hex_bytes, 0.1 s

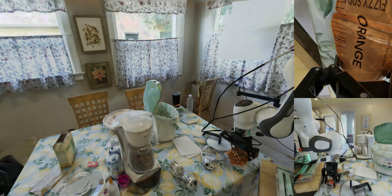R 522 614 563, 20 98 -1, -31 7 95, 67. Camera 639, -2 36 93, 100 6 0

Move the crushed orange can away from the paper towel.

7F98306CE7E18087C0B14
